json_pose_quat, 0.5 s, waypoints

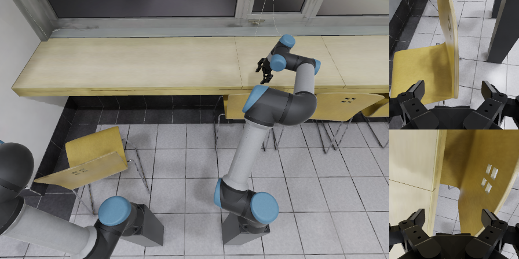R 786 -437 173, 13 23 -96, -97 -18 -18, 85. L 179 789 126, 26 -54 -80, -96 -20 -18, 85. Camera -187 -21 1090, 54 0 -84, -2 -100 -1
{"right": {"position": [0.786, -0.437, 0.173], "rotation": [0.131, -0.767, 0.628, 0.020], "gripper": 0.085}, "left": {"position": [0.179, 0.789, 0.126], "rotation": [0.126, 0.719, -0.620, 0.288], "gripper": 0.085}}

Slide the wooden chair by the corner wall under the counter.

{"right": {"position": [0.793, -0.192, 0.165], "rotation": [0.117, -0.794, 0.596, 0.025]}, "left": {"position": [0.179, 0.790, 0.125]}}
